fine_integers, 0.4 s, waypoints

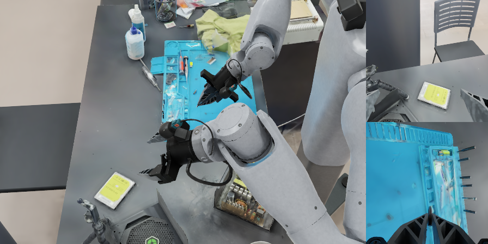R 339 -166 51, 66 16 -74, 75 -13 64, 3. L 451 190 262, 79 -14 -59, -16 -99 2, 83. Camera 335 726 1056, 4 -63 -78, -100 -5 -1
33883,-16570,5101,19330,17920,8986,304,45051,18950,26216,27169,-2035,13712,8260

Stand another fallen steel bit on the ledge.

38407,-14131,5908,11299,22611,5569,0,45051,18950,26216,27169,-2035,13711,8260
